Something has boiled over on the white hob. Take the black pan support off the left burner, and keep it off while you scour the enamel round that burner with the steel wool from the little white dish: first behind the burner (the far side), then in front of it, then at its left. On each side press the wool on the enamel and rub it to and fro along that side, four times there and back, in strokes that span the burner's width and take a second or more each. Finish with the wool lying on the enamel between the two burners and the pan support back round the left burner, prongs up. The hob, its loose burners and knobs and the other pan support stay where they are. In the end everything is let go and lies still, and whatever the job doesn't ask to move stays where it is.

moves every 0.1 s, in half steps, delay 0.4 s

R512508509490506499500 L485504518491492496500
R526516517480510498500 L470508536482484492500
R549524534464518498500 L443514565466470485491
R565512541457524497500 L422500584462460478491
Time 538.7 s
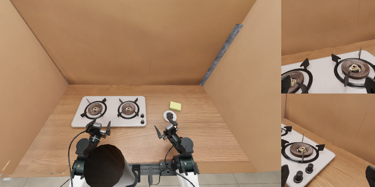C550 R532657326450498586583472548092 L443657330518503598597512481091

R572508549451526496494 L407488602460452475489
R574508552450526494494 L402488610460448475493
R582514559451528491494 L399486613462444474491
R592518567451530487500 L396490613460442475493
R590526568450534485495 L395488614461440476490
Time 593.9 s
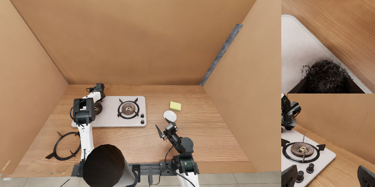C550 R532657326449498586583472549072 L399701409450574545570505571043

L540544477489504488500
L496544481490504490500
L451546480488502491500
L425546478488504491500
L397548474486504492500
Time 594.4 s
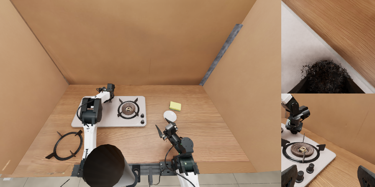C550 R532657326449498586583472549072 L418701408449574544570506571043

L383550466483504494500
L386550462480506493500
L390552462480508493500
L397552465480508493500
L399554466482508492500
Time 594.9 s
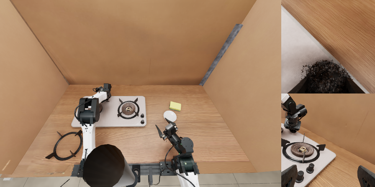C550 R532657326449498586583472549072 L410701410451574546570502571043

L414554471482508492500
L429556476484508493500
L453532490493506495500
L469510499499504498500
L457476477503504501500
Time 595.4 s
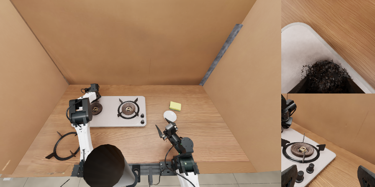C550 R532657326449498586583472549072 L388702408452576544570503572043

L435442452505502501500
L429436398
L434428358
L460436343506504503500
L481444343509508504500
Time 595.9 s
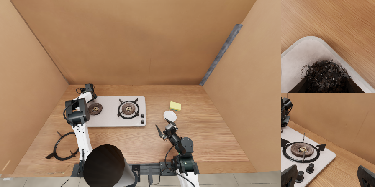C550 R532657326449498586583472549072 L381701408452576545571502571043

L502458356508508502500
L510470365505508501500
L521482396508508502500
L528488420508508502500
L534494439508506502500
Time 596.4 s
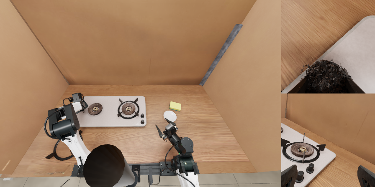C550 R532657326449498586583472549072 L371697380452576543569503573043

L536496450508504502500
L521494472509504504500
L507494489506502503500
L504498495
L505504493503502501500
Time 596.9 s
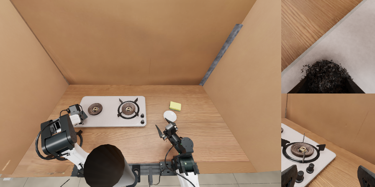C550 R532657326449498586583472549072 L377699356453577543570503571043

L509510488499502498500
L512518481494504497500
L517528477490504494500
L520538470486504492500
L537534472488504491500
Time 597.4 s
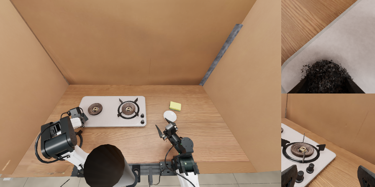C550 R532657326449498586583472549072 L379700353452575545570502571043

L556532473489504493500
L585530474489504493500
L604528472489504493500
L612526470491502492500
L610524467492500493500
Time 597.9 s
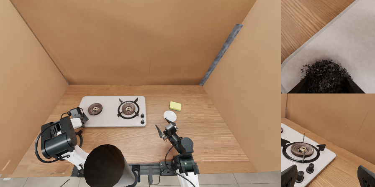C550 R532657326449498586583472549072 L380701352452576544570503571043

L608524468493498495500
L604522468494498494500
L599520468494496494500
L596520470494496494500
L583518475496496493500
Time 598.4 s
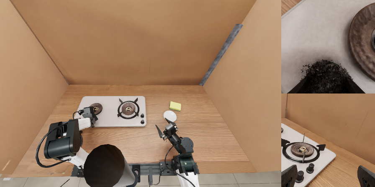C550 R532657326449498586583472549072 L397701353453576545572504569043

L571518480498496492500
L544518484498496492500
L524518486498498492500
L511518487495498491500
L511518487493502492500
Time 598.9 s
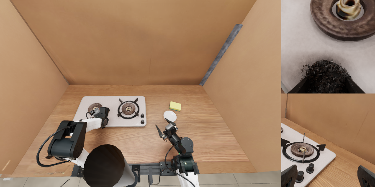C550 R532657326449498586583472549072 L418701352451575544573507568043

L511518487492504493500
L511518487492504493500
L511518487492504493500
L511518487492504493500
L493518488492504493500
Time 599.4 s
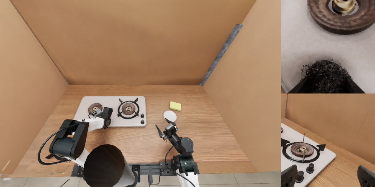C550 R532657326449498586583472549072 L421701351451575544570504571043

L476518486492504493500
L447522484490506494500
L422522480490506494500
L411526473485508495500
L413526469485510495500
L417528472484512493500
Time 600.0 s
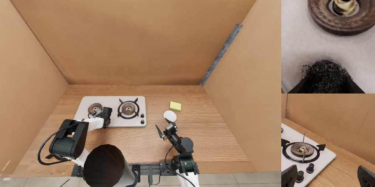C550 R532657326449498586583472549072 L419701352451575545570503571043

L420530472484514493500
L421532474486514492500
L423532478486514492500
L438532480486514492500
L452534481488514491500
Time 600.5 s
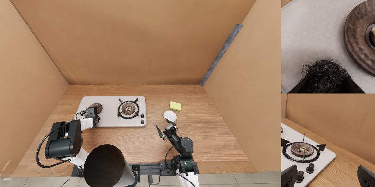C550 R532657326449498586583472549072 L399701352450575543567502574043

L496532481488512491500
L532532479489510493500
L569530479489508493500
L595528477490508494500
L615526475492506493500
